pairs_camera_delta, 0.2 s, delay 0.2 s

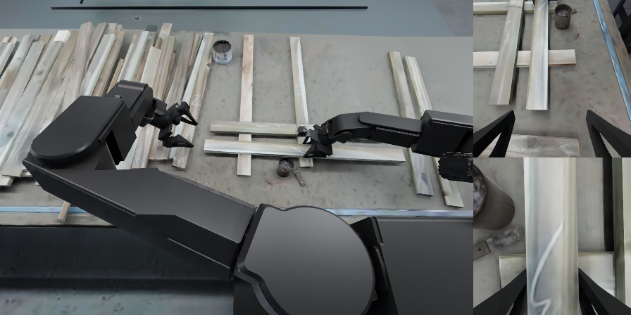R 256 -27 821, -42 39 82, 8 -88 46, 49. L -142 -75 703, 71 35 61, -7 89 -44, 80. Camera 752, -1 -45 -89

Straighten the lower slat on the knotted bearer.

R: position x=+8 y=-1 z=+0 rotation rx=+0.2 ry=+0.0 rz=+0.3 grip=-43 | L: position x=+0 y=+0 z=+0 grip=+2
